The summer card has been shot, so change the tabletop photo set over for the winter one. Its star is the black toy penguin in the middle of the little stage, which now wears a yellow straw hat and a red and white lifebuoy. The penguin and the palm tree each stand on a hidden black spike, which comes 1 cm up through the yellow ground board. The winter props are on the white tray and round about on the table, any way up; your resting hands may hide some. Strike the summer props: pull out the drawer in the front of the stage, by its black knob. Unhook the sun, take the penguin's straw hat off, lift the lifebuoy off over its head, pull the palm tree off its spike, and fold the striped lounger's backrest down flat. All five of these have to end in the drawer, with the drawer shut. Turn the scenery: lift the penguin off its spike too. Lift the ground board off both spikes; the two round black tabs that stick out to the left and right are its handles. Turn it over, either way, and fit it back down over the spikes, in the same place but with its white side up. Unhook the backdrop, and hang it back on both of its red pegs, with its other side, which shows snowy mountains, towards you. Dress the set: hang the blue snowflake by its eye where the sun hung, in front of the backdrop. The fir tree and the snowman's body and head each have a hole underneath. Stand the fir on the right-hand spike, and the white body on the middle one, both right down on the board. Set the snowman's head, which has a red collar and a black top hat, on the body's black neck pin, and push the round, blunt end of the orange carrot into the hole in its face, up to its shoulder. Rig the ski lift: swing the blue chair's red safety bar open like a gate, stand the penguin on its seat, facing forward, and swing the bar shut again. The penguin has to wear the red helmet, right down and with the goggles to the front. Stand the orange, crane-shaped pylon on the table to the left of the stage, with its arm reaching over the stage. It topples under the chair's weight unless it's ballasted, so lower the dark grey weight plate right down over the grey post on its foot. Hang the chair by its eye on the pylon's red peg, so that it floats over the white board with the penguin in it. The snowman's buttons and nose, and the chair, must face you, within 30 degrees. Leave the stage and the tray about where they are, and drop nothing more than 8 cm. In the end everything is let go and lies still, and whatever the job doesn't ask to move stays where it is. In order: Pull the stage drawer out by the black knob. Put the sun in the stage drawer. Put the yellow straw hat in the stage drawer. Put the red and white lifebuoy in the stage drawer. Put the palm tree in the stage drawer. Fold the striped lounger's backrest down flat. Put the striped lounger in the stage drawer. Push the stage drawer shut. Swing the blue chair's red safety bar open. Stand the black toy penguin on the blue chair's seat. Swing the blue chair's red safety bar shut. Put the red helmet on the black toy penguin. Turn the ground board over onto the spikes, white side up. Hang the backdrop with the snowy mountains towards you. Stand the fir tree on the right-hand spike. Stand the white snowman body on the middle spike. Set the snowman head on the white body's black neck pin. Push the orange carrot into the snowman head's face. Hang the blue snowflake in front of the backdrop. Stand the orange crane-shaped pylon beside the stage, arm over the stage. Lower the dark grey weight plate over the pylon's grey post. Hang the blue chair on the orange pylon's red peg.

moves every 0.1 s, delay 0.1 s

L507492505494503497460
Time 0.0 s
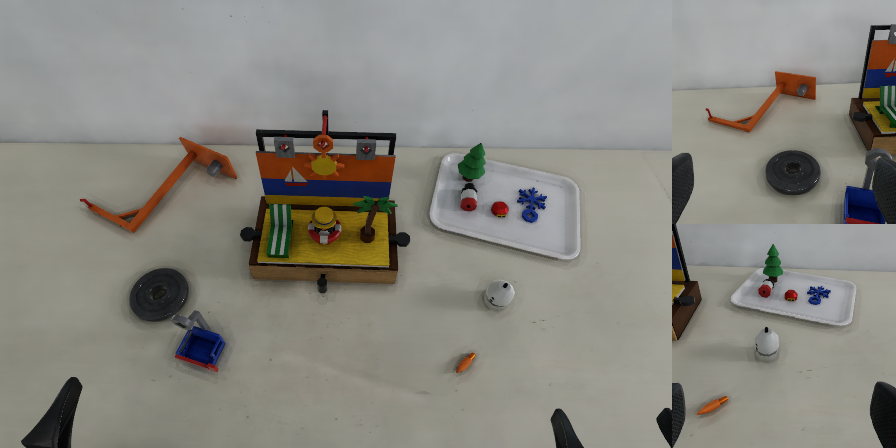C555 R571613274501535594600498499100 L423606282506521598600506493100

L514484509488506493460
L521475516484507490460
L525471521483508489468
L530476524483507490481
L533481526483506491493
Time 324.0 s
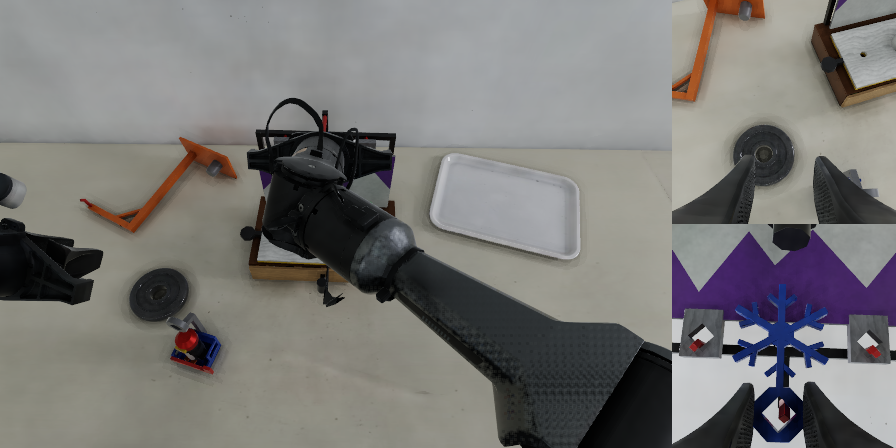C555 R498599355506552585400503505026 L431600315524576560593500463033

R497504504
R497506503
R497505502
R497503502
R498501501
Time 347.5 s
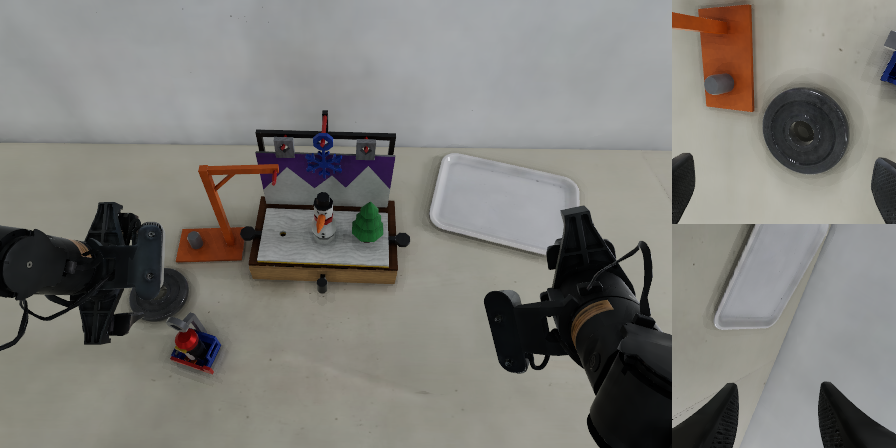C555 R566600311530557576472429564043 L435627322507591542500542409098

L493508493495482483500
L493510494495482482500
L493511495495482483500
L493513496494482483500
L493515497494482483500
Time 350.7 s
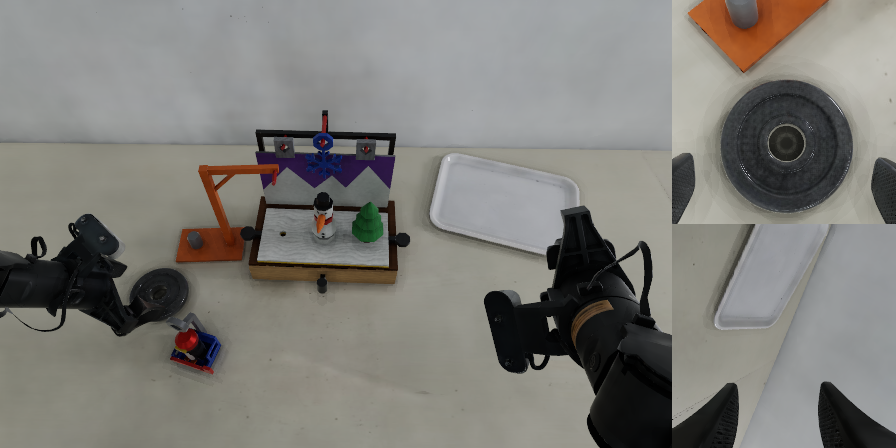C555 R566600311530557576472429564043 L427646326534586538574501432098

L511506507
L510505506500500499500
L509505505
L508504504
L507505503
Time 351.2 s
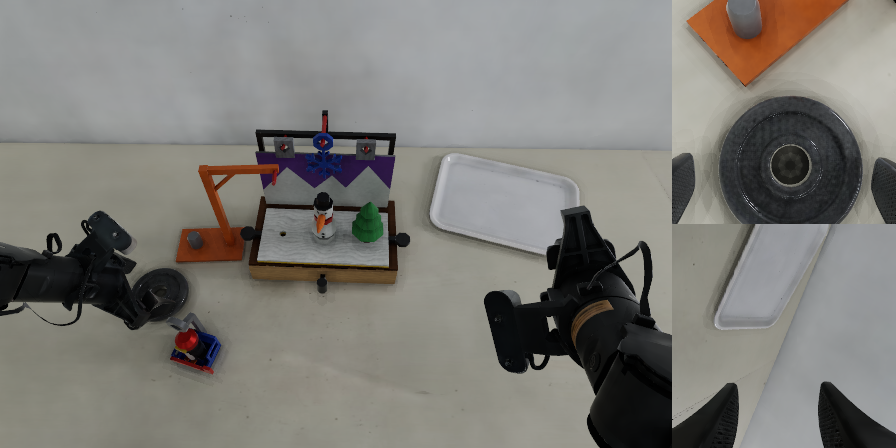C555 R566600311530557576472429564043 L429649329534586538575501433098

L506507501
L505507501
L504505500
L504502499
L504501499
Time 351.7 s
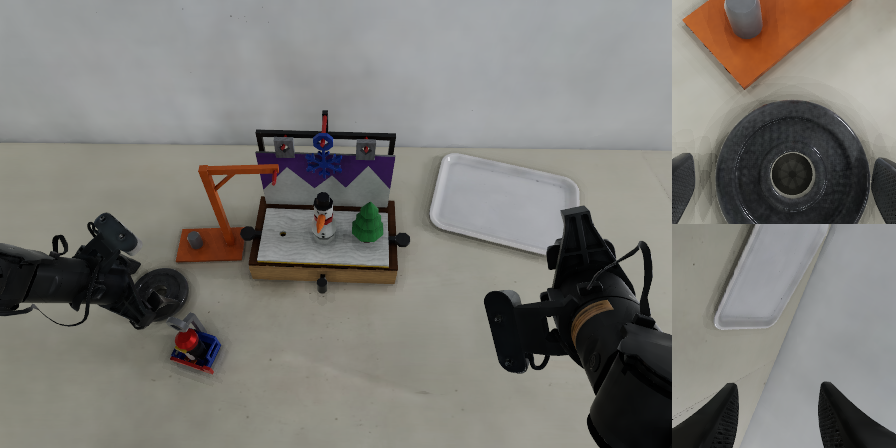C555 R566600311530557576472429564043 L429651330533586539575501434098

L505501498
L504501498
L504500498
L504501498
L503501498
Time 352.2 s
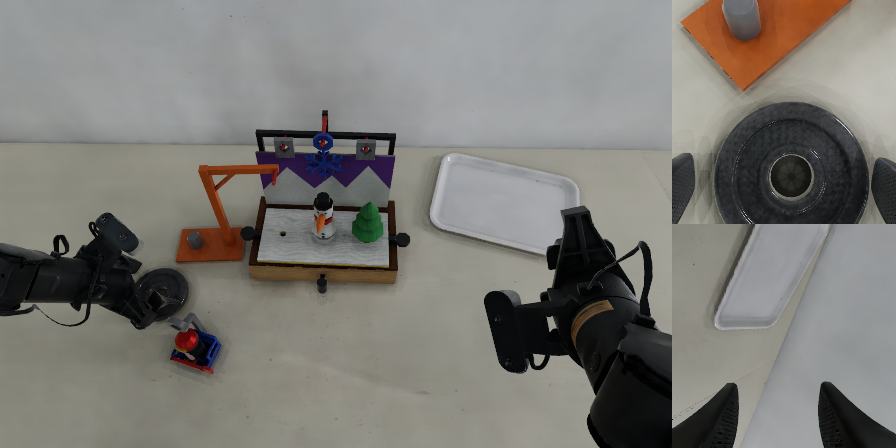C555 R566600311530557576472429564043 L430651330534586539574501433098

L502501498
L501501499
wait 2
L501502498
L501503498
L501505498
L501507498
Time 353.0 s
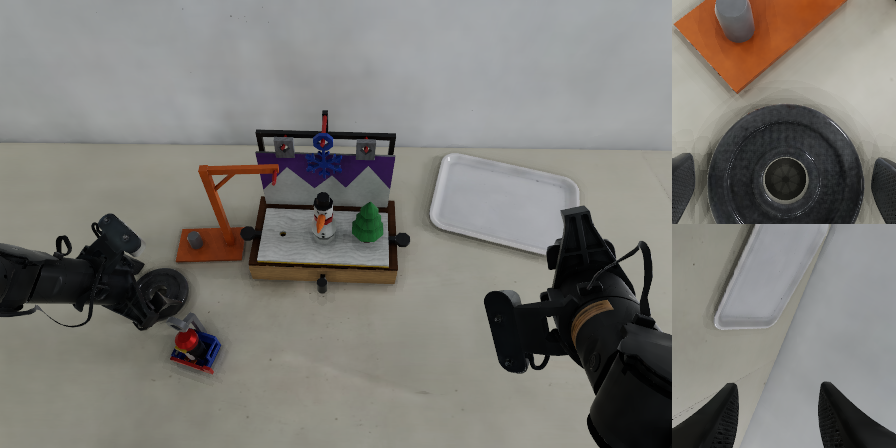C555 R566600311530557576472429564043 L431651330534586538574501433098

L500508498
L500509499
L500508499
L500508499
L500507499
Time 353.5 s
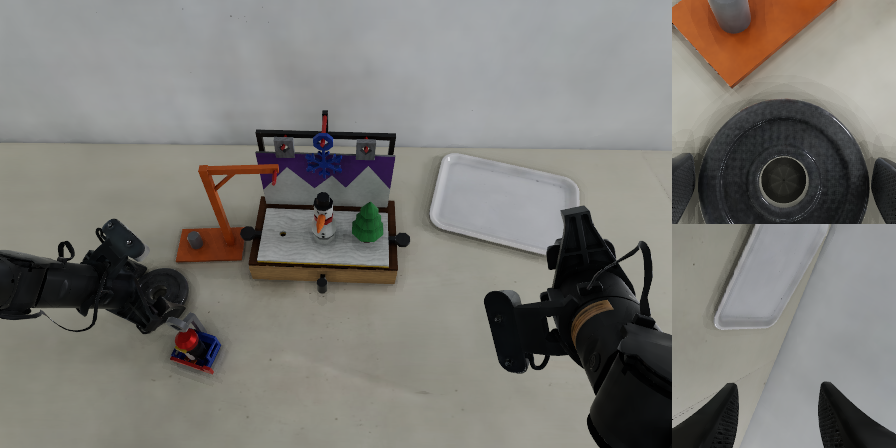C555 R566600311530557576472429564043 L431654330534586538574501433098

L500506499
L500504499
L500503499
L500502499
hold
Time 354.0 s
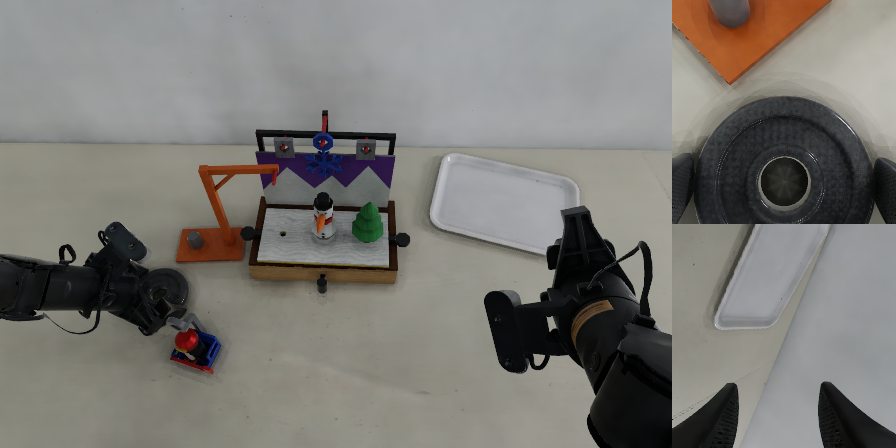C555 R566600311530557576472429564043 L431656330534586538574501433098

L500501499499500500460
L500501499499500500460
L500501499500500500460
L500501499500500500460
L500501499500500500460
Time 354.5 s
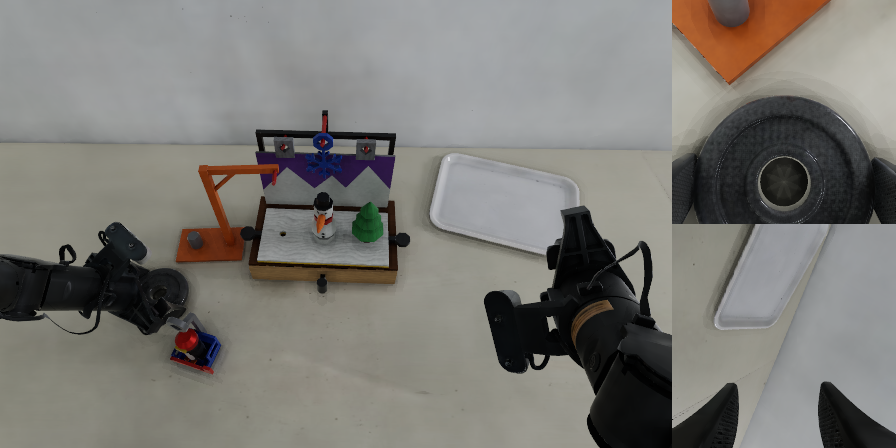C555 R566600311530557576472429564043 L431656330534586538574501433094

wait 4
L500493500
L500484500
L501476502
L502469506502501499490
L506460516503505498490
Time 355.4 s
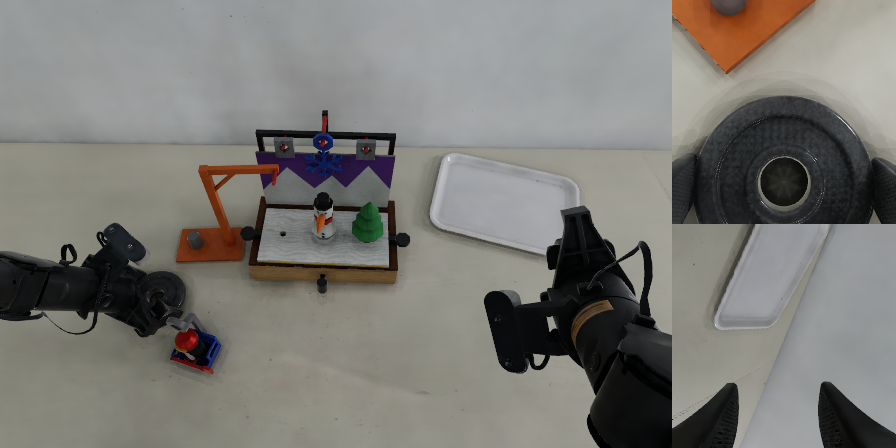C555 R566600311530557576472429564043 L430655328532588536574500433094

L510453526504509498490
L513449537505514499490
L515448542505517499490
L516459542504518499490
L515471537503517499490
